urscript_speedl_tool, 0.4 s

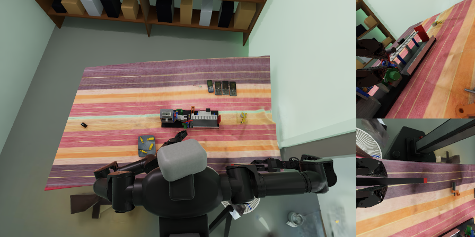R 475 1194 39, -64 77 1, 2 0 100, 16. L 27 1157 264, 49 55 68, -75 67 1, 13. Camera 1286, -1 96 30, 100 2 0

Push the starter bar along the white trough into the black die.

speedl(in_tool([0.050, 0.025, 0.016, 0.00, 0.02, 0.03]), a=5) # right
rq_move(255) # right
speedl(in_tool([-0.035, -0.010, -0.038, 0.10, 0.04, -0.12]), a=5) # left
rq_move(221) # left
